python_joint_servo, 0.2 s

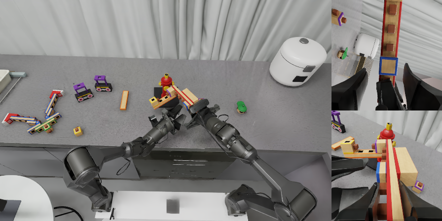R joints 36 65 -56 -20 24 12, 313 -97 193, 78 41 -48, 54 -83 17, 27. L joints -51 89 -42 -8 -50 -102, 311 -45 172, 71 -70 10, 14 28 95, 56. Camera -145 11 870, 55 1 -83, 3 -100 0
right.servo_j([0.636, 1.141, -0.978, -0.346, 0.424, 0.203])
right.gripper.move(0.027)
left.servo_j([-0.884, 1.558, -0.737, -0.133, -0.873, -1.773])
left.gripper.move(0.056)

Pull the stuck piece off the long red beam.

right.gripper.move(0.000)
left.servo_j([-0.877, 1.608, -0.797, -0.132, -0.864, -1.781])
left.gripper.move(0.055)
